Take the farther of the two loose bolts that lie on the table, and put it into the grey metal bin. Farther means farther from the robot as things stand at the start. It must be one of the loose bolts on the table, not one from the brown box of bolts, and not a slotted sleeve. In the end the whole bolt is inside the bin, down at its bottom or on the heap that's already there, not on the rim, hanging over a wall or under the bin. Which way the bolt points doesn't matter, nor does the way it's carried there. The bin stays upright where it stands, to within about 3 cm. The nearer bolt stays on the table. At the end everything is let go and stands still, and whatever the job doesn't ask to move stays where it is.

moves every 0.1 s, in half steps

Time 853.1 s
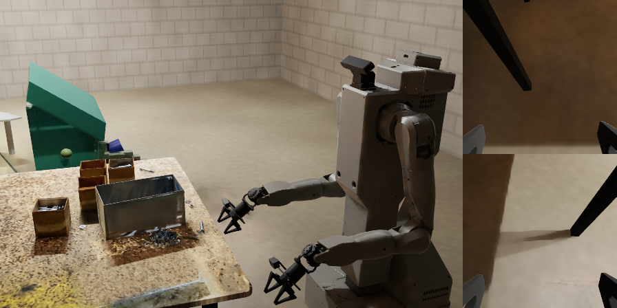C520 R488783772425563481466488593089e633748813 L535779634428561467470516594089e676748691 E500536

R500486500e500486500 L500486500e500486500
R499472496e501472498 L502472501e501472503
R499460496e501460498 L501462503e501460503
R501456498e501454498 L502456501e499454502
R501454498e500454500 L501454503e499454502
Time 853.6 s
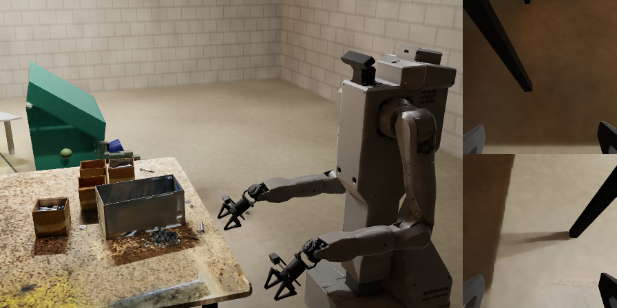C520 R488777772425563481466488593089e633743813 L535774633428561467470516594089e676743691 E500536

R501454498e500454500 L501454503e499454502
R501454498e501454498 L499454502e499454502
R501454498e500452500 L500454500e499454502
R501454498e500452500 L502454501e499452502
R501454498e501454498 L501454503e501454503
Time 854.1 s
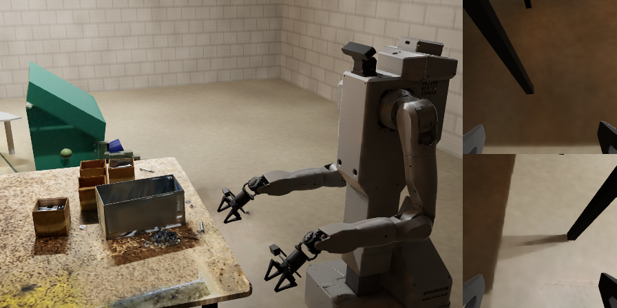C520 R488769772425563481466488593089e633734813 L535765633428561467470516594089e676734691 E500536

R501454498e501454498 L502454501e501454503
R501454498e500454500 L501456503e499454502
R501454498e500454500 L502454501e499454502
R501454498e501454498 L500454500e499454502
R501454498e500452500 L499454502e499454502
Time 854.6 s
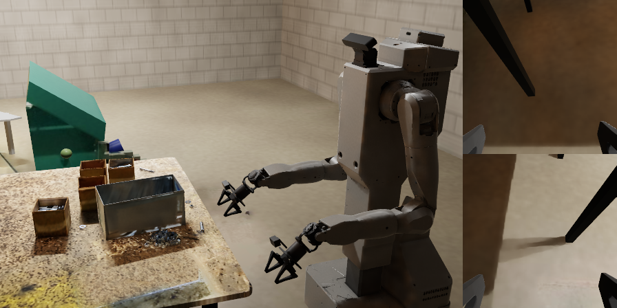C520 R488760772425563481466488593089e633726813 L535757633428561467470516594089e676726691 E500536

R501454498e500452500 L502454501e499452502
R501454498e501452498 L501454503e501452503
R501454498e501454498 L501454503e501454503
R501454498e500454500 L501454503e499454502
R501454498e500454500 L502456501e501454503
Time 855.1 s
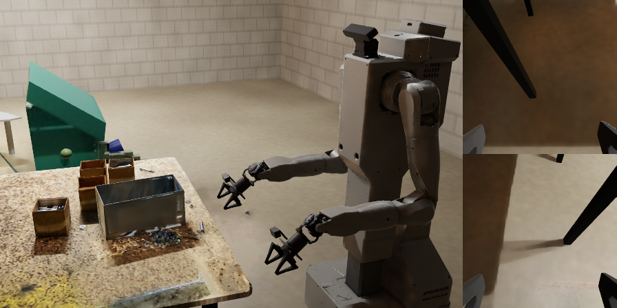C520 R488751772425563481466488593089e633717813 L535748633428561467470516594089e676717691 E500536

R501454498e500454500 L501456503e499454502
R501454498e500454500 L501454503e499454502
R501454498e501454498 L500454500e499454502
R501454498e501452498 L500454500e499454502
R501454498e500452500 L501454503e499452502
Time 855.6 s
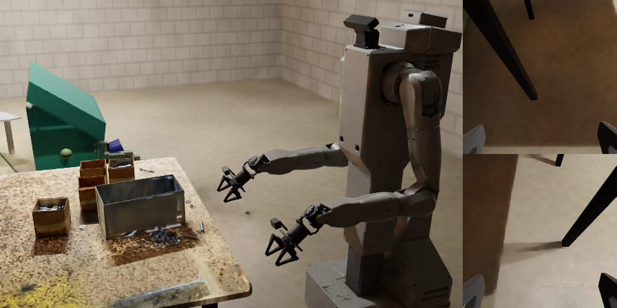C520 R488742772425563481466488593089e633708813 L535739633428561467470516594089e676708691 E500536

R500454500e500452500 L502454501e501454503
R501454498e500454500 L502454501e499454502
R501454498e500454500 L499454502e499454502
R500454500e500454500 L501456503e499454502
R500454500e500454500 L502454501e501454503
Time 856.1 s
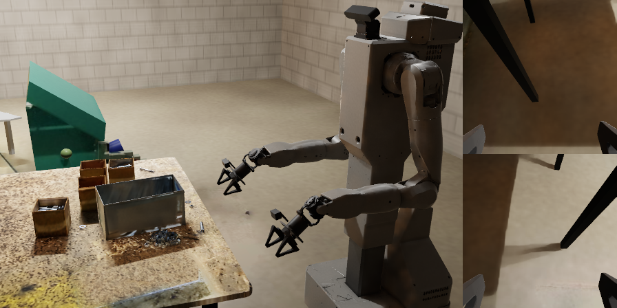C520 R488734772425563481466488593089e633700813 L535730633428561467470516594089e676699691 E500536

R500454500e500454500 L502454501e499454502
R500454500e500452500 L499454502e499454502
R501454498e501452498 L502454501e499452502
R501468498e501466498 L501470503e501466503
R501480498e500482500 L502484501e501482503
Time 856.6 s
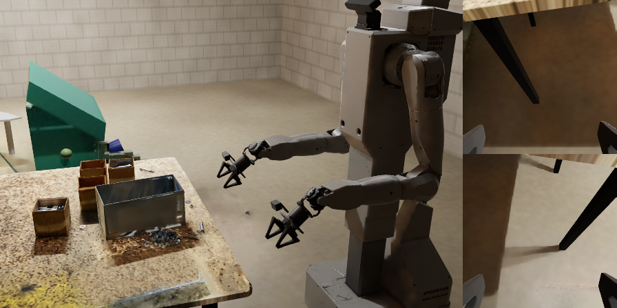C520 R488726772425563481466488593089e633692813 L535722633428561467470516594089e676692691 E500536

R499490497e500492500 L501494503e499492502
R501496498e500496500 Le499496502
Re500496500 Le499496502
hold
R500496500
R500496500
R500496500 L500496500
R500496500 L500494500
R500496500 L500496500
R498494499
R498494499 L500496500
R500496500
hold
R500496500 L500496500
R500494500 L500496500
R500496500 L500496500
R500496500 L500496500
R500496500 L500496500
R500494500
R500496500 L500496500
R500496500 L500496500
R500496500 L500496500
R500496500 L499496502
R500496500 L500494500
R500494500 L500496500
R498494499 L499496502
L500496500
L500494500
R491490524497506503460 L500496500
R483484547495514507460 L500494500
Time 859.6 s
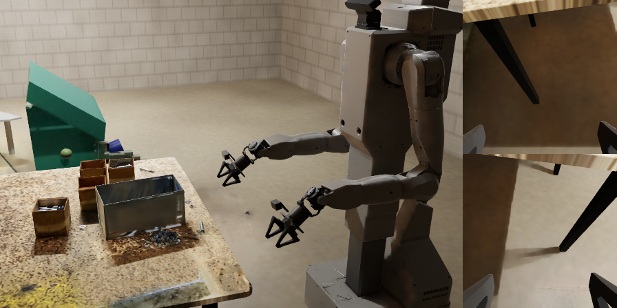C520 R486725774423562482469488594064e633691813 L535722633428561467470516594089e676691691 E500536

R476482566495520509468 L500494500
R479484565495520509489 L500494500
R482484557493520508500 L500496500
R481482559494520506500 L500496500
R478484560495520507500 L500496500
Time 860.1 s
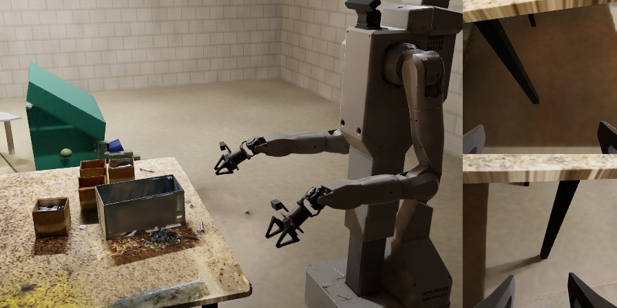C520 R480720792417555495488490599041e633692810 L535722633428561467470516594089e676691691 E500536

R475482563495520507500 L500494500
R482484538496514505500 L500494500
R482482538497514503500 L500496500
R478482549497518503500
R474480561496522505500 L500496500
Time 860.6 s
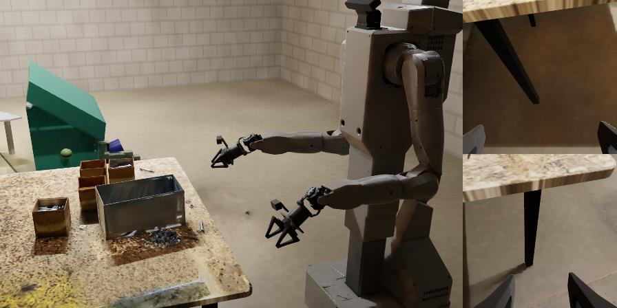C520 R475717807415551508504492600041e630692807 L535722633428561467470516594089e676691691 E500536

R480482544499516504500e481494500 L500496500
R481484536497514501500e478494501 L500496500
R477484547498516499500 L500496500
R474480567498522499500 L500496500
R479478546497516501500 L500496500
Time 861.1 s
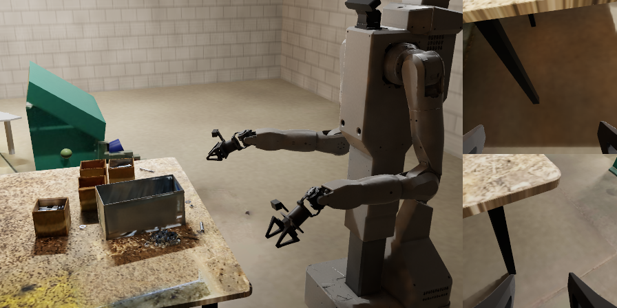C520 R470713822416550522521493598041e624691805 L535722633428561467470516594089e676691691 E500536

R478480537496516499500 L500496500
R477486545496520494500 L500494500
R475484557494524494500e450488486 L500496500
R479480535496516499500e466490500 L500496500
R478480537498516495500 L500496500
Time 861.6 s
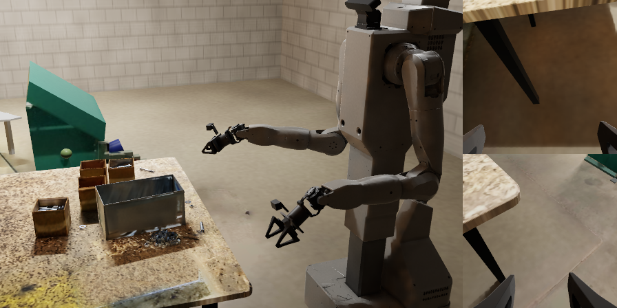C520 R466710832421553532536496593041e616690802 L535722633428561467470516594089e676691691 E500536

R480484556495522490500 L500496500
R477484553493522491500 L500494500
R468474548490522492500 L500496500
R472480547489524490500 L500496500
R476484532489518490500e441476492 L500494500
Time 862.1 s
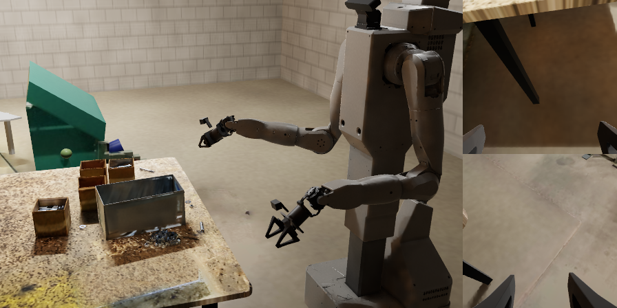C520 R461707849436562545556497583041e601686798 L535722633428561467470516594089e676691691 E500536

R477482528490516492500e447476500 L500496500
R483488530491514490500 L500496500
R488492534493516491500 L500496500
R483484524493512495500 L500496500
R487488508494506498500 L500494500
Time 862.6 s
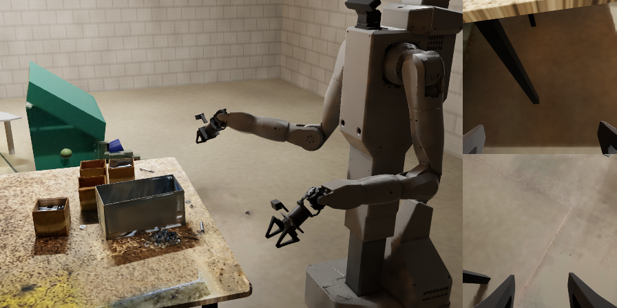C520 R458706856446569548566499575041e589682796 L535722633428561467470516594089e676691691 E500536

R492492505495504496500 L500496500
R494494511495506496500 L500496500
R495496513493508495500 L500496500
R492492510495506496500 L500496500
R489490507495504496500e478484501 L500494500
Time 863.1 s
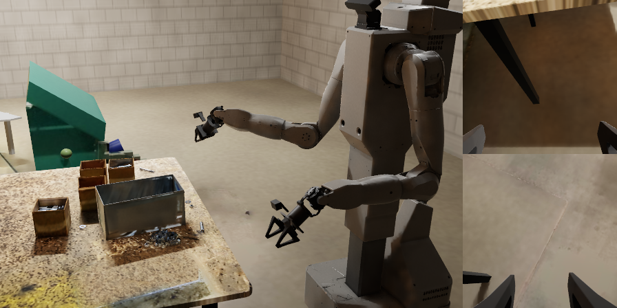C520 R457705859451573548570499572041e584679795 L535722633428561467470516594089e676691691 E500536

R493494508495504496500 L499496502
R495494507 L500496500
R499494502 L500496500
R501496498 L500496500
L500496500
L500494500
L500496500
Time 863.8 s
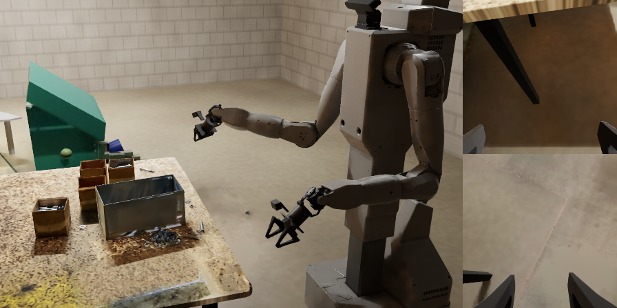C520 R456705860453574548571500571041e582678795 L535722633428561467470516594089e676691691 E500536

L500496500
L500496500
L500494500
L500494500
L500496500
hold
L500496500
L500496500
L500496500
L500494500
L500496500
L500496500
L500496500
L500496500
L500494500
L500494500
R500496500 L500496500
hold
R500496500 L500496500
R500496500 L500496500 B505501505
R498496499 L500496500 B509502510
R498496499 L500496500 B514503515
R498494499 L500496500 B517504517
R497494497 L500496500 B518504518
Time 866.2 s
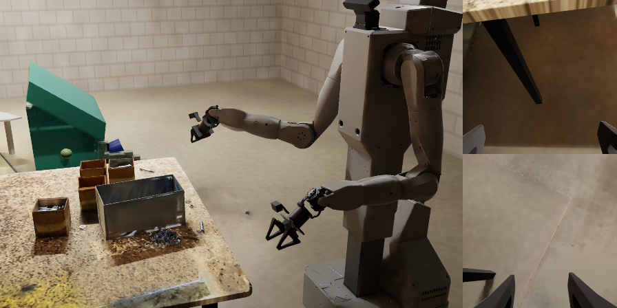C520 R451705854452574547569500572041e579678792 L536722629429561465467516593089e675691690 E500536

R497496497 L500496500 B519505518
R497496497 L500496500 B519505518
R497494497 L500496500 B519505518
R497494497 L500496500 B518505518
R498496495 L500496500 B518505518
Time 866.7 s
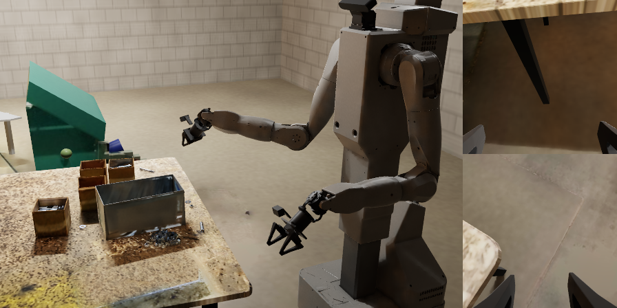C520 R442705841450574544566499575041e572678785 L537722620431561461463516592089e673691688 E500536

R497494497 L500494500 B518505518
R497494497 L500494500 B518505518
R497494497 L500496500 B519505518
R497496496 B519504518
R497494496 B519504518
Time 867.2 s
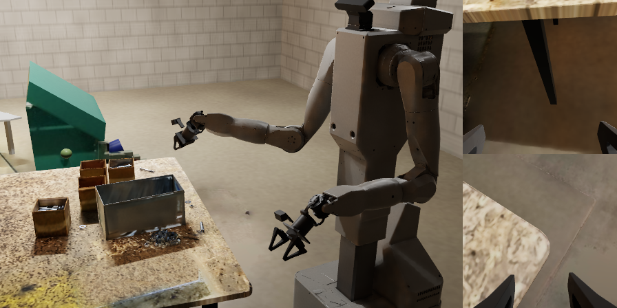C520 R433705828448574542562499578041e565678778 L538722612433561458459516590089e671691686 E500536

R499494497 L500496500 B519504518
R499494497 L500496500 B519505518
R499496497 L500496500 B518505518
R498496499 L500496500 B518505518
R498494499 L500496500 B518505518
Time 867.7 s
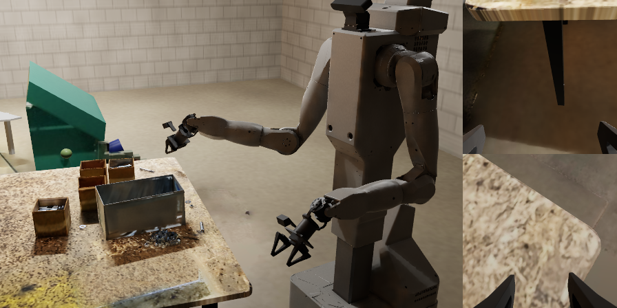C520 R424705814446574539558499581041e559678771 L540722603435561455454516588089e669691684 E500536

R498494499 L500496500 B519505518
R499494497 L500496500 B519505518
R499494497 L500494500 B519505518
R499496497 L500496500 B519504518
R498496499 L500496500 B519504518
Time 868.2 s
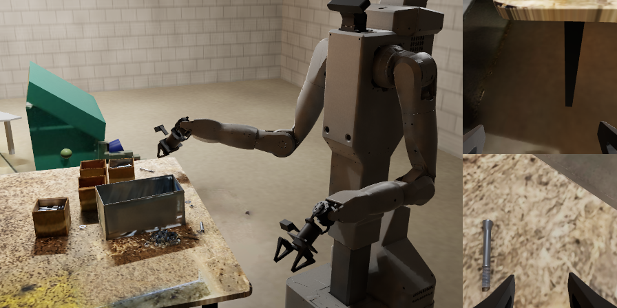C520 R417705800444574537554499584041e554678764 L543722595437561452450516585089e668691681 E500536

R498494499 B514503512
R498494499 L500496500 B509503507
R499496497 B505502503
L500496500
L500494500
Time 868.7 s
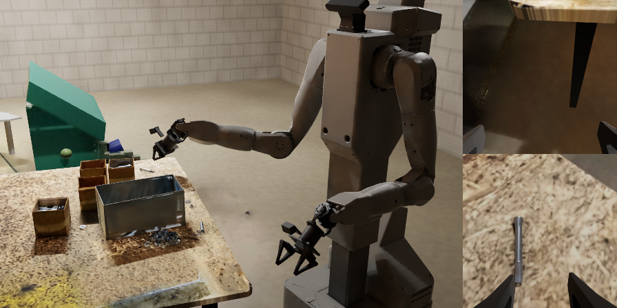C520 R413705793443574535552499585041e551677760 L544722591438561451448516584089e667691680 E500536

R500496500 L500496500
R500496500 L500496500
R484502485500496500500 L500496500
R471508471499494502500 L500496500
R474504478 L500496500
R477504495501498503500 L500496500
R478512507 L500496500
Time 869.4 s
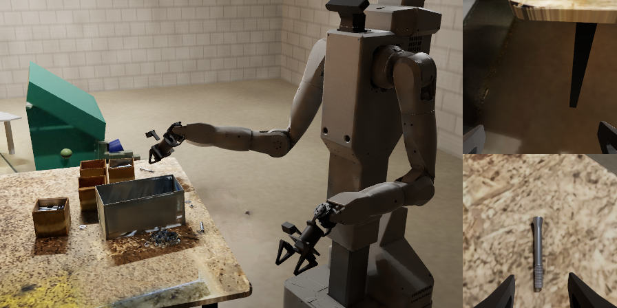C520 R409708789442574533550501587041e548676760 L544722591438561451448516584089e667691680 E500536

R480516513 L500496500
R483510511 L500494500
R484504506 L500496500
R486502503 L500496500
R486502503 L500496500
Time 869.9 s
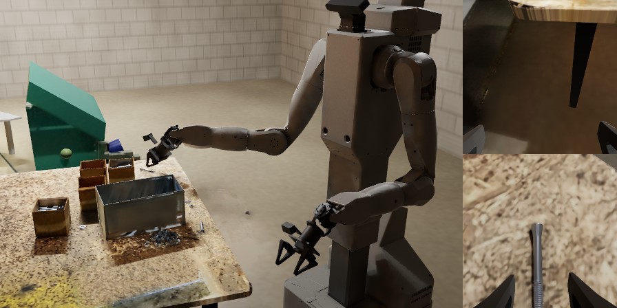C520 R406713790442574533550500587041e545675762 L544722591438561451448516584089e667691680 E500536

R488504504 L500494500
R487504506 L500496500
R491498503
R494494501
R497492501 L500496500
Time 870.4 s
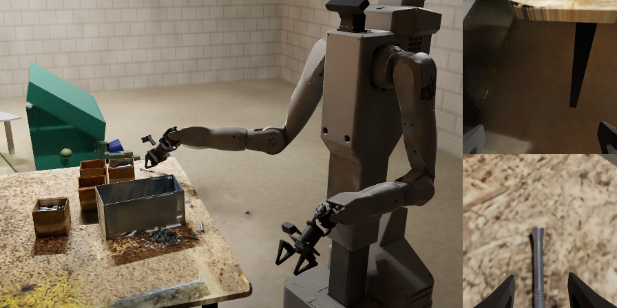C520 R404714791442574533550500587041e544674763 L544722591438561451448516584089e667691680 E500536

R497492501 L500496500
R497492501 L500496500
R497492501 L500494500
R497492501 L500496500
R497492501
R497494501
R498494499 L500496500
R500496500 L500496500
L500494500
L500496500
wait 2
L500496500
L500496500
L500496500
L500496500
R500496500 L500496500
L500494500
R501496498 L500496500
hold
R500496500
R500496500 L500496500
R500496500 L500496500
R493506503500498500500 L500496500
R486516507 L500496500
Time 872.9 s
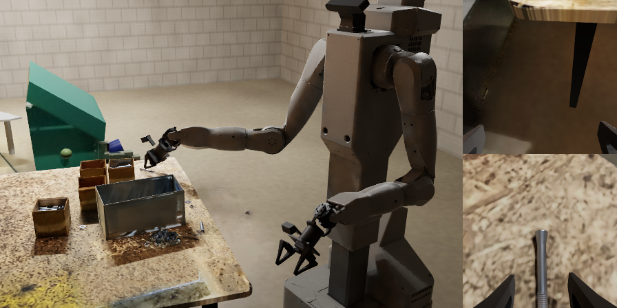C520 R403715791441574532549501587041e543674764 L544722591438561451448516584089e667691680 E500536

R486518510 L500496500
R489510509 L500496500
R493504503 L500496500
R496504499 L500496500
R498506499 L500496500
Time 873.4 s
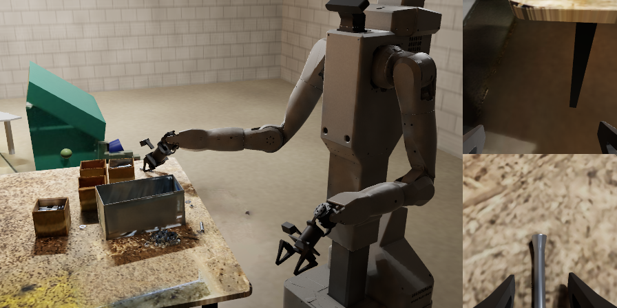C520 R402719792441574533549500587041e541673766 L544722591438561451448516584089e667691680 E500536

R500506500 L500496500
R500504500 L500496500
R500504500 L500496500
R500504500499500497460 L500496500
R503502499499500497460 L500496500
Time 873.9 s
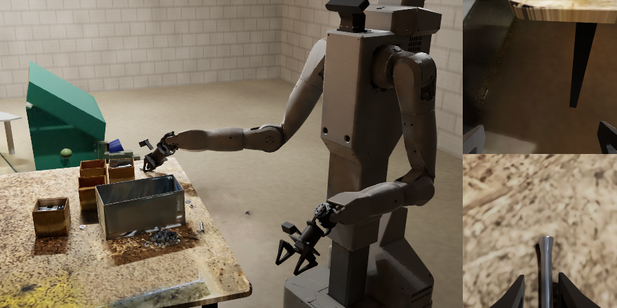C520 R400720791440574532548501587019e541673766 L544722591438561451448516584089e667691680 E500536

R505500503501502498474 L500496500
R505502503501500498490 L500494500
R503502502501500498490 L500496500
R505502503501500498490 L500496500
R505488503 L500496500
R505476503 L500496500
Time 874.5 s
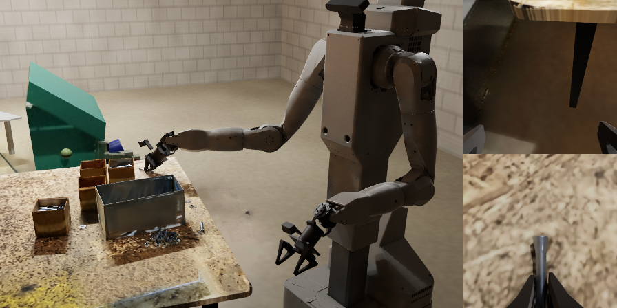C520 R401720791441574532548501588011e541672765 L544722591438561451448516584089e667691680 E500536

R504454498501500503490 L500496500
R500434493503500507490 L500496500
R500422481507498514490e523510501 L502496501
R503420473510496518490e531516504 L500496500
R506438473508494520490 L500494500
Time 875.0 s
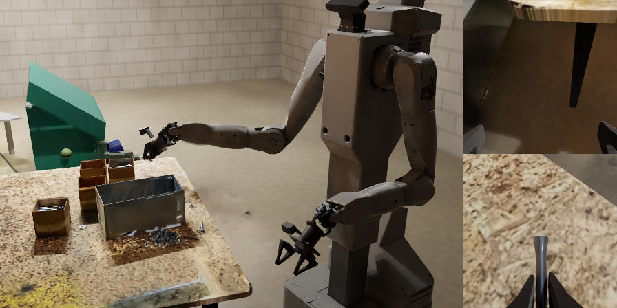C520 R400702788433565535546500589011e544675765 L544722591438561451448516584089e667691680 E500536

R509460479508496517490 L500494500
R508482491506498509490 L500496500
R504494498 L500496500
R501496498 L500494500
R499492497 L500494500
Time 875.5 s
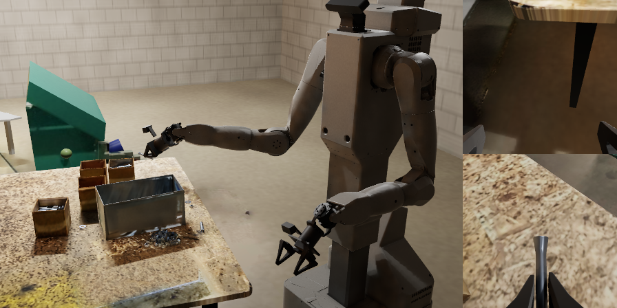C520 R402700787429561536545500589011e548677766 L544722591438561451448516584089e667691680 E500536

R499492497 L500496500
R498492499 L500496500
R498492499 L500494500
R499492497 L500494500
R498492499 L500496500
R499492497 L500496500
R499492497 L500494500
R498492499 L500494500
R498492499 L500496500
R498492499 L500496500
R499492497 L500494500
R499492497 L500494500
R498492499 L500496500
R500494500
R500494500 L500496500
R501494498 L500494500
R500494500 L500496500
R500494500 L500496500
R501494498 L500496500
R501494498 L500496500
R500494500
R501496498 L500496500
R501496498
R500476481501496503490 L500496500
R501456465503494507490 L500496500
R502436435505488511490 L500496500
R504430414504484512490 L500494500
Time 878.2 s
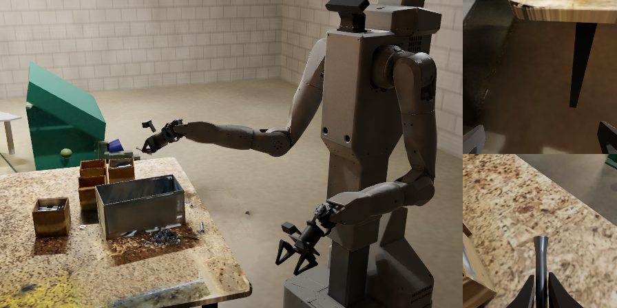C520 R401690778424555533540500592011e549678765 L544722591438561451448516584089e667691680 E500536

R503444416502484508490 L500496500
R501462429501488503490
R499466437501488503490 L498496499
R497472457501492503490 L500496500
R494474451499490502490 L500494500
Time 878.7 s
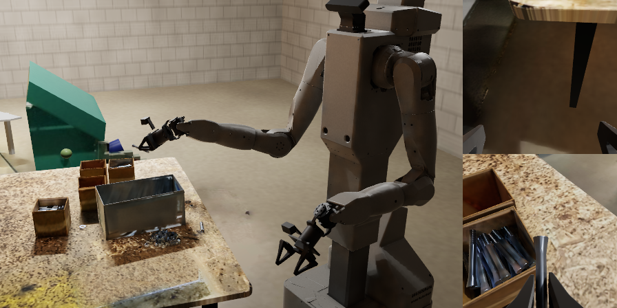C520 R401682761418552525530500595011e550677761 L544722591438561451448516584089e667691680 E500536

R493478438500488500490 L500496500
R492478428500488500490
R494484443498490499490
R496490445499490497490 L500496500
R496492437501488496490
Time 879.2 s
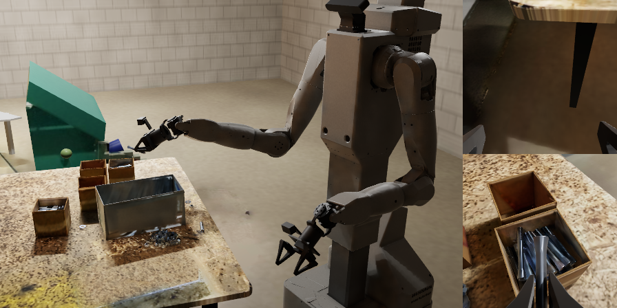C520 R399679746417553517520500598011e548676758 L544722591438561451448516584089e667691680 E500536

R496492430499488494490e484484495 L500496500
R495488446498490499490e486488500 L500496500
R497488450498490499490 L500496500
R500492452501490496490 L500494500
R504494433501488496490 L499496502
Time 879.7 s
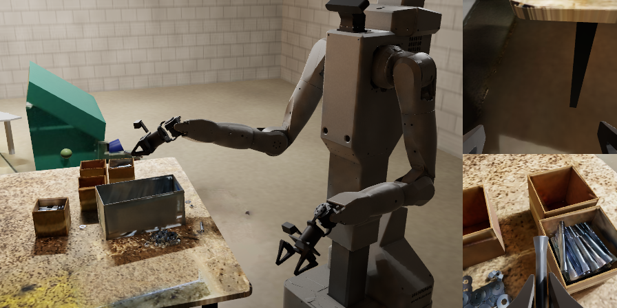C520 R399678731417555508510500599011e546674756 L544722591438561451448516584089e667691680 E500536

R501488443501490498490
R509490443499490497490
R515494438499488497490 L500496500
R517496427499486494490e496492495 L500496500
R513498444501490496490e494492501 L500496500
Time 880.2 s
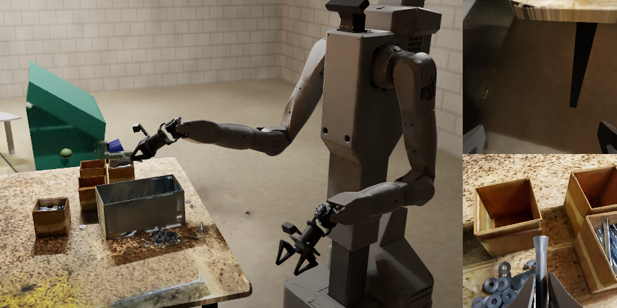C520 R402678713418557499499500600011e545672752 L544722591438561451448516584089e667691680 E500536

R514494449499490497490 L500496500
R515492455501490498490 L500496500
R522494438501488496490 L500496500
R518494447499490497490 L500496500
R518492440498490499490 L500496500
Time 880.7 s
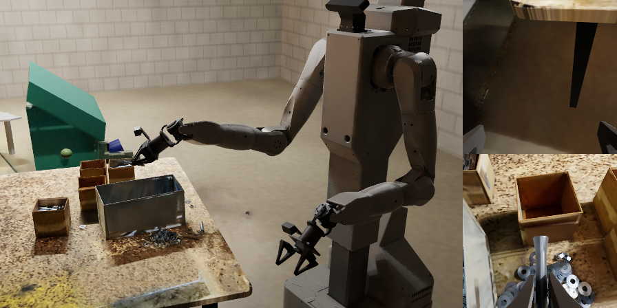C520 R406677701419559492490500600011e545671750 L544722591438561451448516584089e667691680 E500536

R519496436499488497490 L500496500
R521498428501486496490e491488496 L500496500
R515494445499488497490e489488502 L500496500
R510492449498490499490 L500496500
R504494454500492500490 L500496500
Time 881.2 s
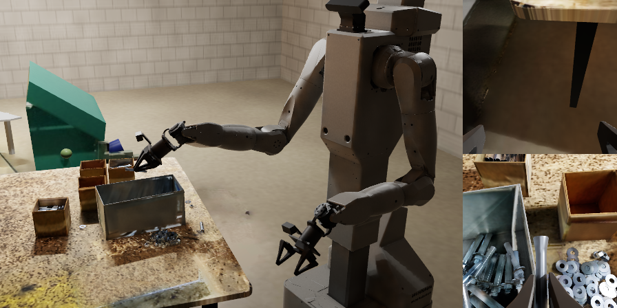C520 R410677686422560483479500598011e544670748 L544722591438561451448516584089e667691680 E500536

R513496434501488498490 L500496500
R511492443500488500490 L500496500
R510504444501490496490e483482496 L500496500
R508520445503490492490e478478493 L500496500
R504528443503488492490 L500496500
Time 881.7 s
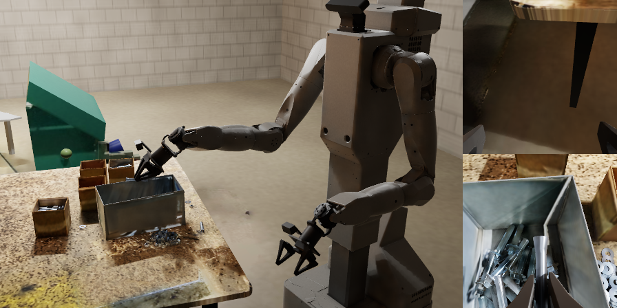C520 R414681670427563476469500595011e541666745 L544722591438561451448516584089e667691680 E500536

R499512466501494496490 L500496500
R497528483502498489490 L500496500
R499554487505498484490 L500496500
R499570487507498478490 L500496500
R500548493505500484490 L500494500
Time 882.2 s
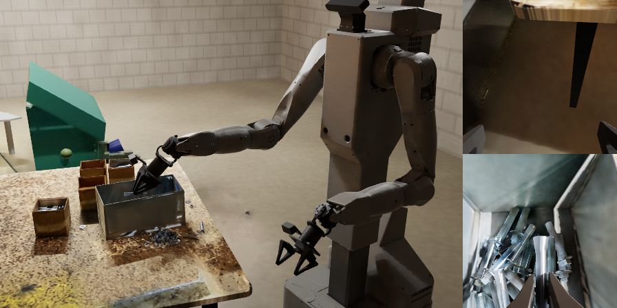C520 R412692667433571477467499594011e537662741 L544722591438561451448516584089e667691680 E500536

R498542492503500488490e479476496 L500496500
R497542491503500488490e476472496
R493546500503500488490 L500496500
R487534508503502492490 L500496500
R489526505502502494490 L500496500
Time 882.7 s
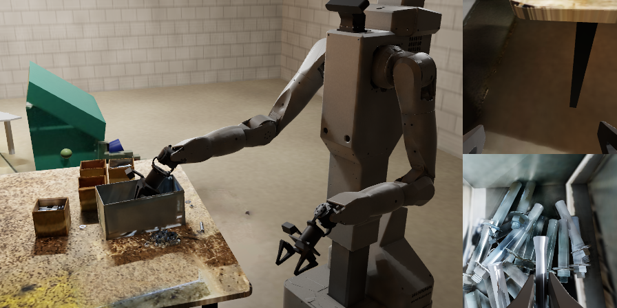C520 R413705665441578479466500594011e533657739 L544722591438561451448516584089e667691680 E500536

R494520501502500494490 L500496500
R497512498 L500496500
R497510498501500496490 L500496500
R497510498 L500496500
R498508499 L500496500
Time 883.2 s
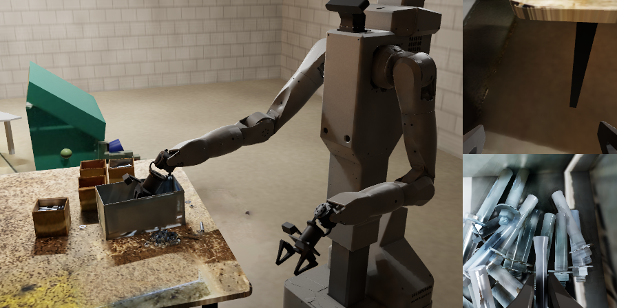C520 R411710666445581480466500594011e531654737 L544722591438561451448516584089e667691680 E500536

R501508496501500498490 L500496500
R501510496502500497490e488482497 L500496500
R501504496e487484501 L500496500
R496492499 L500496500
R493492507 L500496500
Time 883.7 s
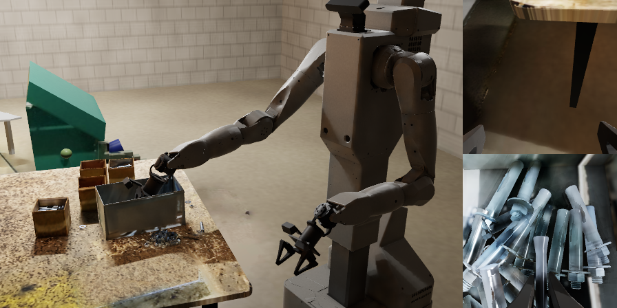C520 R413713663446582480465500594011e529652736 L544722591438561451448516584089e667691680 E500536

R493494510 L500496500
R497494505 L500496500
R499496502 L500496500
L500496500
R499496502 L502496501
R499494502 L500496500
R499494502 L500494500
R499496502 L500494500
L500496500
L500496500
R499496502 L500494500
R497496501 L500496500
R497494501 L500494500
R500494500 L500494500
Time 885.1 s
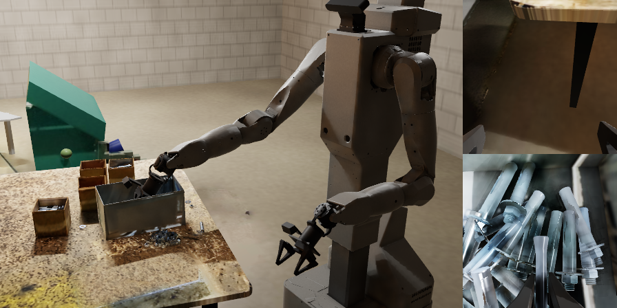C520 R412712664446582481466499594011e529652737 L544722591438561451448516584089e667691680 E500536

R500494500 L500496500
L500496500
L500494500
L500494500
L500496500
L500496500
L500494500
L500494500
L500496500
R500496500500500500520
R501496498500500500520 L500496500
R501496498500500500516 L498496499
L500496500
L500496500
